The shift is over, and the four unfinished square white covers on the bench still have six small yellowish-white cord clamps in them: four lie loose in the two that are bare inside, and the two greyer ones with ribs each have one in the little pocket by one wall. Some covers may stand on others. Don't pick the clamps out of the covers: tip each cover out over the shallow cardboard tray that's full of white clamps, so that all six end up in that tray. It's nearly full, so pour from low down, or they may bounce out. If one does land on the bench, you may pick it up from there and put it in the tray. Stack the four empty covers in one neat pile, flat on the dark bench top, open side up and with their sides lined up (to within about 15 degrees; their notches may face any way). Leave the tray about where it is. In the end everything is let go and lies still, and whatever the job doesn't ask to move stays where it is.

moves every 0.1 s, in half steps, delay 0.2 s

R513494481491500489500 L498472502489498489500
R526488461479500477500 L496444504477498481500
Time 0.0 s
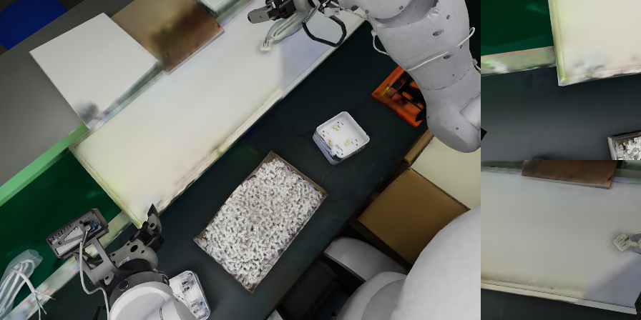C570 R513615374435558549561501579121e610626319 L447645270453559565580497560121e524637177

R526472455477500475500e583352635 L489410513479500483500
R544472472484502467500e587318629 L487410513479498483500e203348408
R538480502497504478500 L484452497478502493500e282360414
R530480500497502484500 L481460487474498495500e333336449
R521490477487500483500e518408531 L486456495477498489500
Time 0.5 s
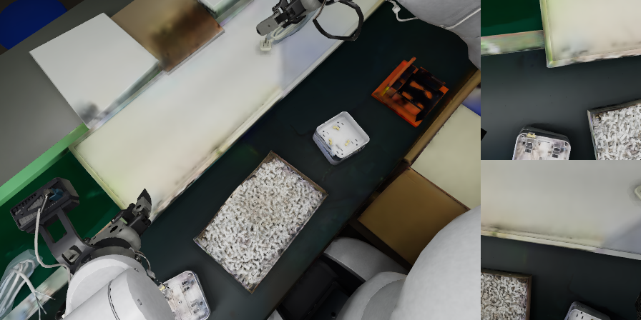C570 R518613363447577536561505579121e620604337 L448632272464576555578492562121e491625176

R523484481487502481500 L480448499480500493500
R516486499497504490500 L486468499490498497500
R510490495496502492500 L490474499492498498500
R511496487492500492500e506456508 L496480502490500493500e472434506
R513492491494500492500 L488474501492498496500
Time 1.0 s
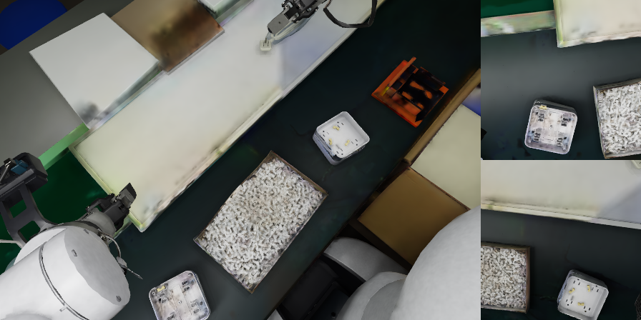C570 R523611359457586529562504579121e623586343 L447623271471586542577495563121e466596172

R510492497496502494500 L490478499492498498500
R508496492494502494500 L496482502494500496500
R508498492494500494500 L494484500494500496500
R508496492496500494500 L494486500494498496500
R508496492496500494500 L494484500494498496500
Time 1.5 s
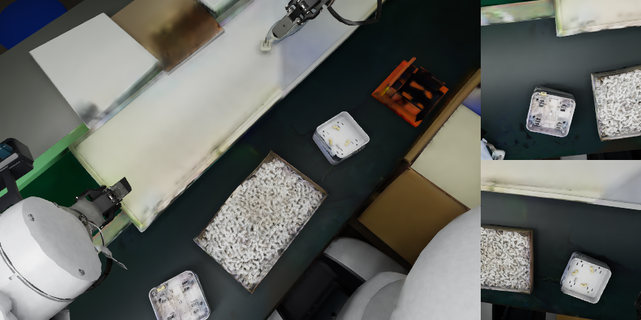C570 R525610356463590524562505578121e624579344 L446618271476590537577495564121e461584174

R504498496 L496490500
L494494500
Re504488500 Le498484496
Re504488500 Le498486496
L496500498
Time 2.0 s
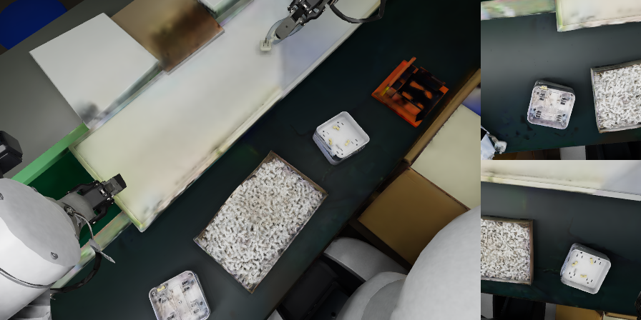C570 R526610354466591522562504579121e624575345 L446616272478591534576494564121e459579175

hold
hold
hold
hold
hold
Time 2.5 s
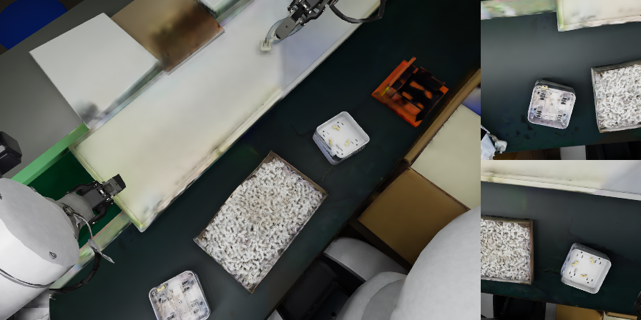C570 R526609355466591522562504578121e624574345 L445616271477591534576495565121e459577175

hold
R521512485500488506460
R542526472501474512460
R558540469503468512460
R560544469503470512460
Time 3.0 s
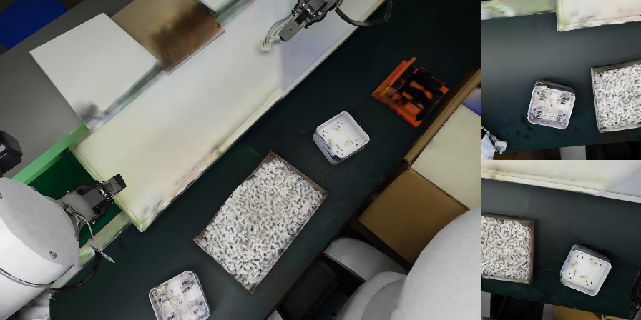C570 R528611352461590520556506582100e629575343 L445616271478591534576495565121e459577175

R558548469501470512460
R558552471501470512460
R539534484500484506466
R539538482500484506480
R539544474503472512492
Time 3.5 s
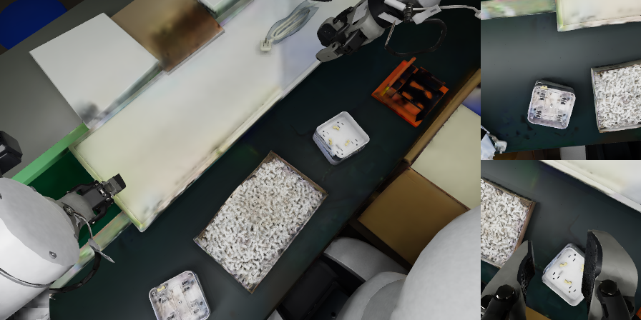C570 R540620345446584509531509595030e652577334 L445616271477591534576495565121e459577175

R539540480500482504500
R539542484500484504500
R537546474501474510500
R539542482500482504500
R537542482502482504500
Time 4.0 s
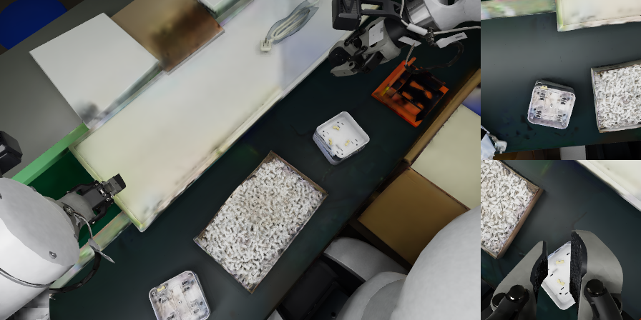C570 R548629339438578499510509599016e663573326 L445616271477591534576495565121e459577175

R537548476503474510500
R537546480500482506500
R537546482500482506500
R539552476501476510500
R537548482500482504500
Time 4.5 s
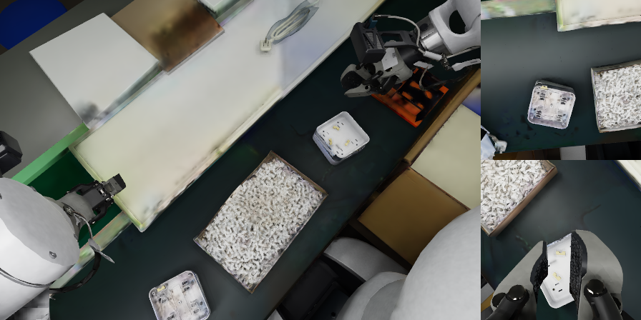C570 R556639334433573488490507599016e669569320 L445616271477591534576495565121e459577175

R535548480498482504500
R535552476501476510500
R537552478500480506500
R535552478500480506500
R535556476500478508500
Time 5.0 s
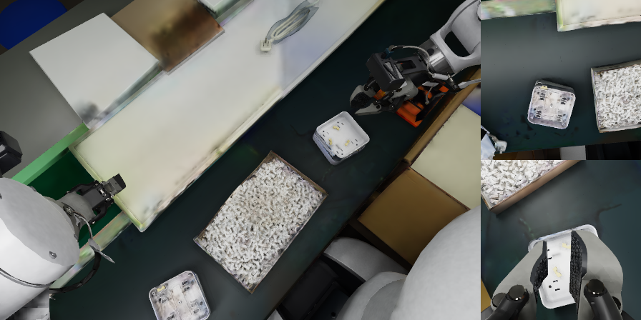C570 R564650329431568476471503596016e670568319 L445616271477591534576495565121e459577175

R537558474498478506500
R531550478500484504500
R525540481500488504500
R521532483500490502500
R517528489500492502500
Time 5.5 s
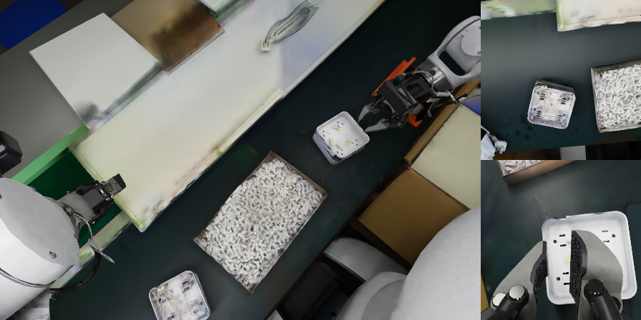C570 R572662325431564465455500589016e669570321 L445616271477591534576495565121e459577175

R511522491500494502500
R511520491500494500500
R509516490
R508514492498496502500
R508514492498496502500
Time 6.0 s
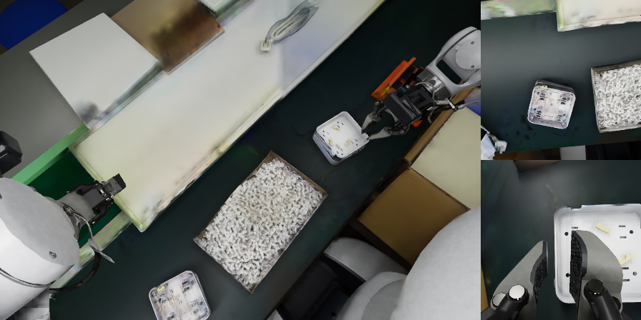C570 R576668323432563462450498586016e667572322 L445616271477591534576495565121e459577175

R508516492500496500500
R506510492
R502504494
R502502498
hold
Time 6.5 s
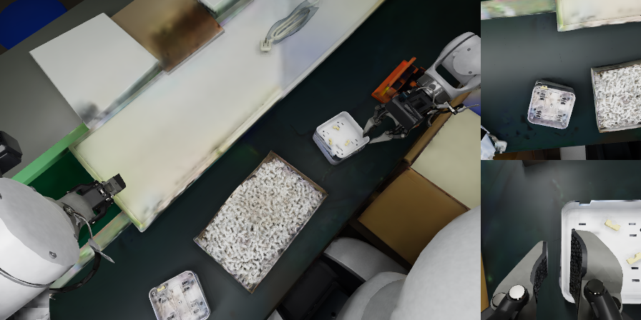C570 R577670322432562460448498585016e666573323 L445616271477591534576495565121e459577175

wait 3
R490512493500498500500
R481520489
R481534487
R487538489
R491536489
R490530491
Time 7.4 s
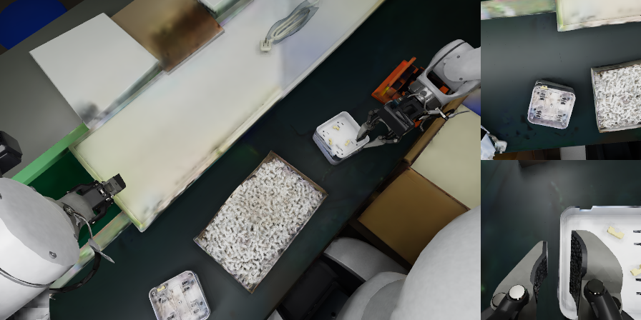C570 R574675320433562460447498585016e664576325 L445616271477591534576495565121e459577175

R492524494
R494518496
R496516498
R496516498
R496516496
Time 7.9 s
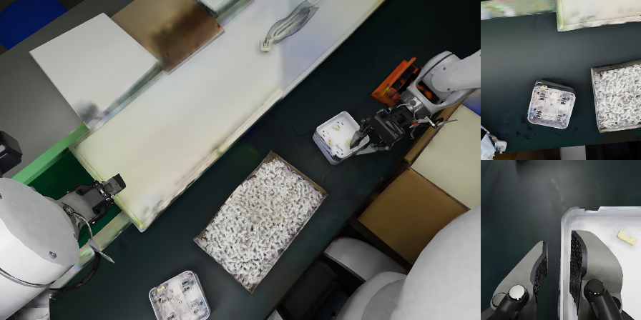C570 R573681318433562459447498585016e660580328 L445616271477591534576495565121e459577175

R496514496
R496510498
R498504500
hold
hold
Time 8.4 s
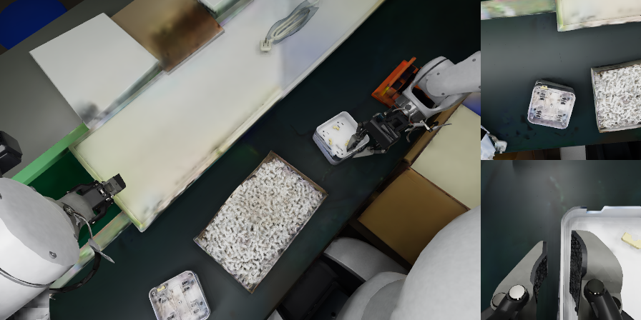C570 R572684318433562459447498585016e659582329 L445616271477591534576495565121e459577175

hold
R500500500500500500485
R500500500500500500485
R500500500500500500493
hold
R500472500
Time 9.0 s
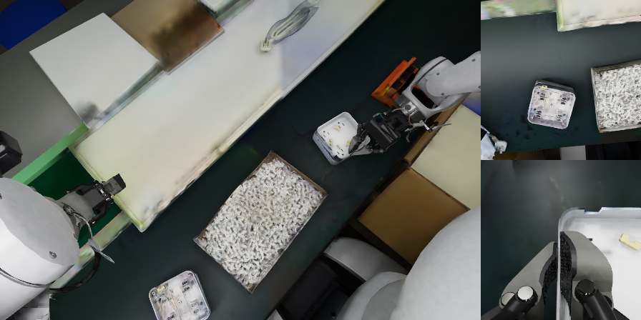C570 R572684318433562459447498585002e659582329 L445616271477591534576495565121e459577175

R500444500
R496426506
R496424508
R498454506
R498482506
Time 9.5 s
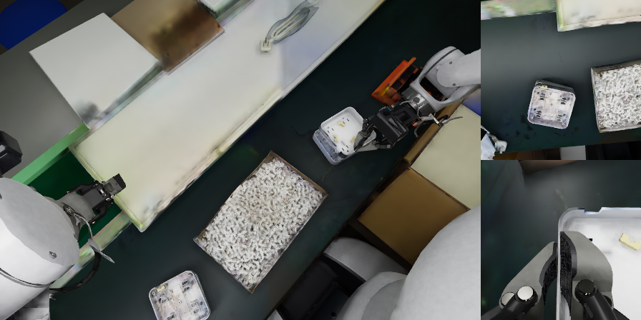C570 R572674317433562458446499584002e663577326 L445616271477591534576495565121e459577175

R498496502
R498496500
R498496502
hold
hold
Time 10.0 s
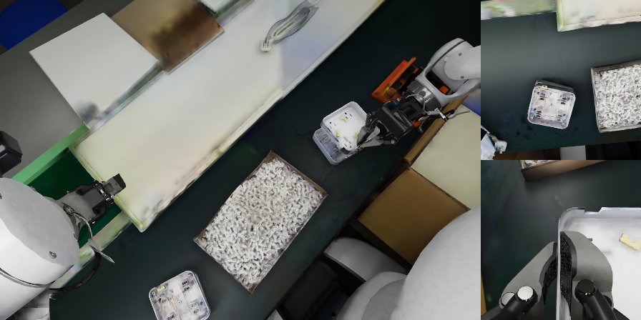C570 R572671318433562459447498585002e665575325 L445616271477591534576495565121e459577175

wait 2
R473500489500506502499
R447500477500514502499
R434500462498516500499
R434500460498518500499
R440500463498514502499
R440500461490516505499
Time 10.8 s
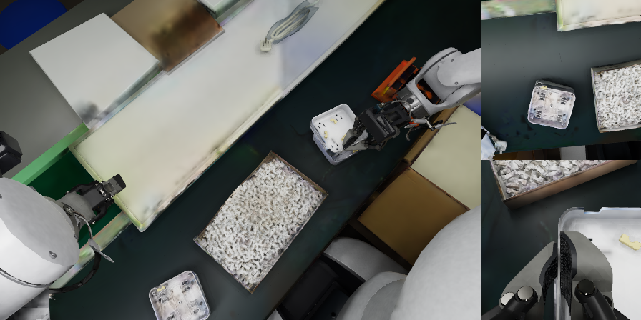C570 R561670315428562468457497590002e663577326 L445616271477591534576495565121e459577175

R434500462486520507499
R452502465488514505499
R452502465488516507499
R442502467487522509499
R452502463489514509499
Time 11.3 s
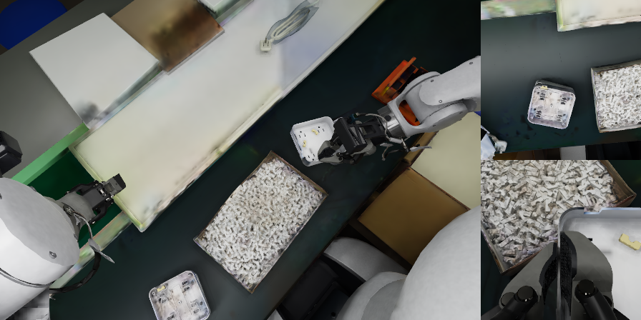C570 R546670309421556476473502596002e656584330 L445616271477591534576495565121e459577175

R452496463487514509499
R444494467485520509499
R454492467489514509499
R450474467489516511499
R442460469487524513499
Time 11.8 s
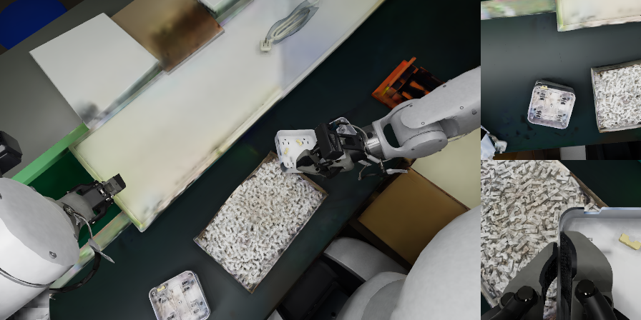C570 R532669303413547486489510599002e649592333 L445616271477591534576495565121e459577175

R434448460485524517499e468554492
R438450461487524517499e467560488
R465472472445532509499
R489492479406534503499
R500502496396538498499
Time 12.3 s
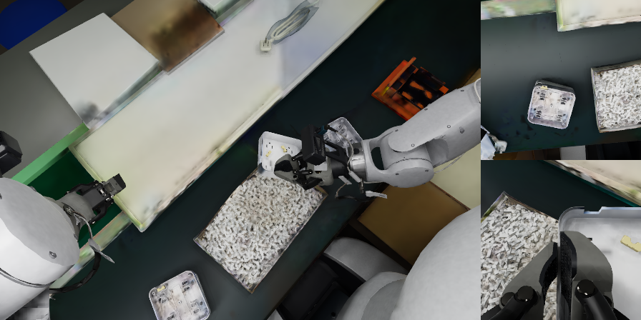C570 R518659297406535501511526596002e642602332 L445616271477591534576495565121e459577175

R502500500396538498499
R502500498396538500499
R502502500396540498499
R502504498396538498499
R500500496396538500499e517522473
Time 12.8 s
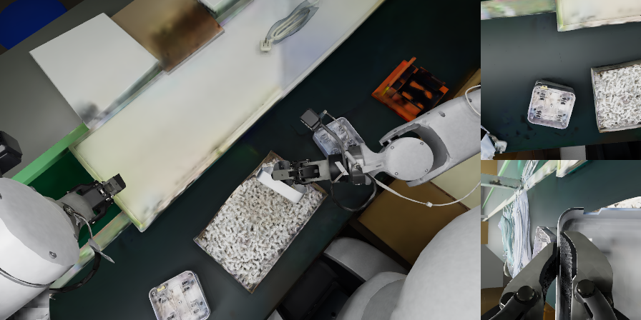C570 R517657297407535500534590527002e645607328 L445616271477591534576495565121e459577175

R500500496433522514499e518524471
R500500496472508531499
R504510496482504531499
R504510496478502529499
R502506494473502527499
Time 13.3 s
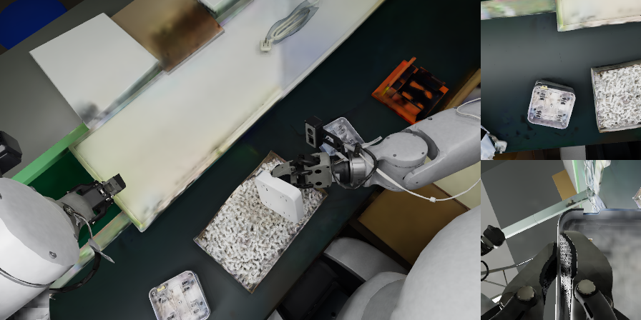C570 R517656298402521499520591463002e648612322 L445616271477591534576495565121e459577175

R502506494471502524499
R500498494467500518499
R500494496463500512499
R500482498465498512499
R500480496465498510499
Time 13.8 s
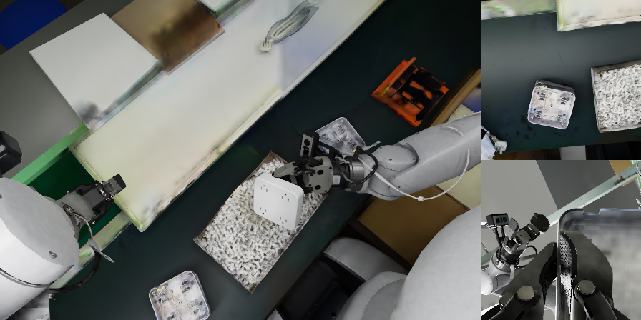C570 R518655298400499498500580440002e647618318 L445616271477591534576495565121e459577175

R500478498469498510499
R500476494471496512499
R500488496484498507499
hold
hold
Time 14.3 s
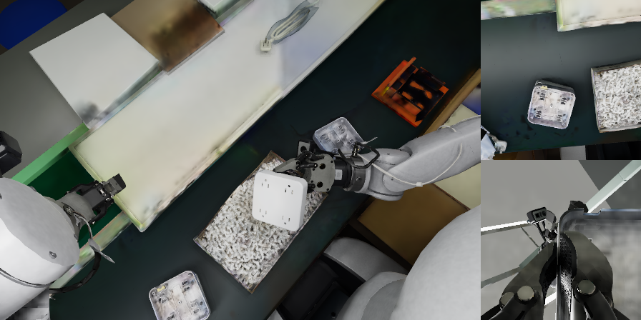C570 R518650298401489498495561421002e647619317 L445616271477591534576495565121e459577175

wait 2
R500500498546504500499
R500500498594510499499
R500498500610514500499
R500496500614514502499
R502494500622514505499
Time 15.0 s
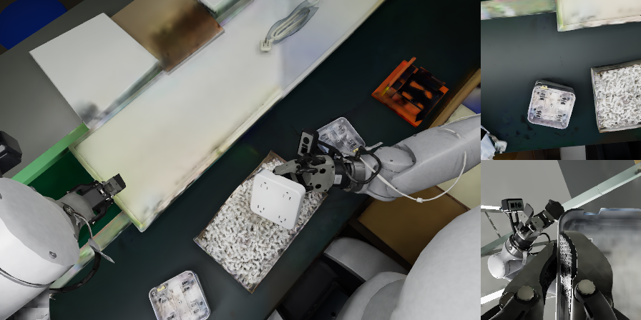C570 R518651297400490499492587451002e646619317 L445616271477591534576495565121e459577175

R502496502628516503499e513508481
R502494504634518503499e513510479
R502494504636518505499
R502492502636518505499
R500492502630516505499
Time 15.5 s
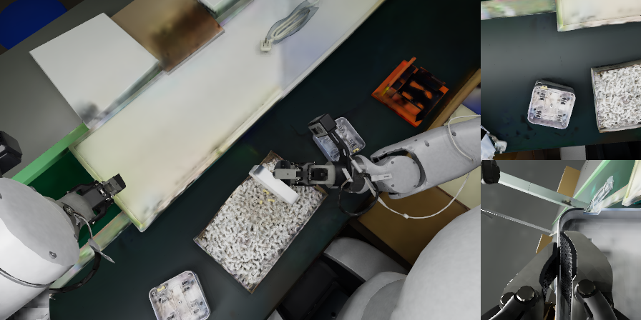C570 R518651296400491500492589545002e647619316 L445616271477591534576495565121e459577175

R511500519580496496499
R524508537535480488499
R531516554525474483499
R529522554527474481499
R527526556527476481499
